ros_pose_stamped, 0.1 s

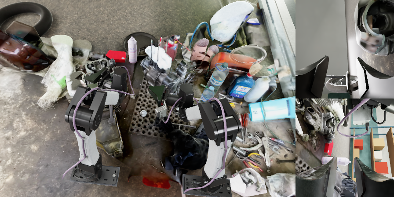R 399 37 244, 16 98 -10, 14 8 99, 32. L 404 353 272, 44 89 -13, -8 -11 -99, 52. Camera -118 21 1012, 52 3 -85, 10 -99 2
right_pose: {position: {x: 0.3993, y: 0.0367, z: 0.2436}, orientation: {x: 0.105, y: 0.735, z: 0.670, w: 0.012}}
right_gripper: {position: 0.0320}
left_pose: {position: {x: 0.4041, y: 0.3529, z: 0.2716}, orientation: {x: -0.730, y: 0.179, z: -0.143, w: 0.644}}
left_gripper: {position: 0.0520}

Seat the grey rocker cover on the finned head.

right_pose: {position: {x: 0.3995, y: 0.0366, z: 0.2434}, orientation: {x: 0.105, y: 0.735, z: 0.670, w: 0.012}}
right_gripper: {position: 0.0315}
left_pose: {position: {x: 0.4145, y: 0.3513, z: 0.2780}, orientation: {x: -0.728, y: 0.196, z: -0.174, w: 0.633}}
